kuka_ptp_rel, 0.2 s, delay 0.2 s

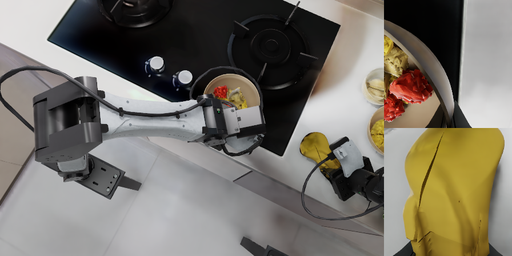R joints -7 91 42 -28 -27 -64, 285 -270 18, 25 43 -87, 86 -51 -1, 35. L joints -54 106 69 -42 -17 38, 259 36 49, 36 1 -93, -93 0 -36, 5. Camera 44 10 813, 22 11 -97, 44 -90 0

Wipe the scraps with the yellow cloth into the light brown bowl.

R: PTP_REL {A1 -0.01, A2 -0.11, A3 -0.15, A4 0.01, A5 0.00, A6 -0.01}
R: GRIP(30.7)
L: PTP_REL {A1 0.04, A2 -0.10, A3 -0.23, A4 0.26, A5 -0.01, A6 0.04}
L: GRIP(1.2)
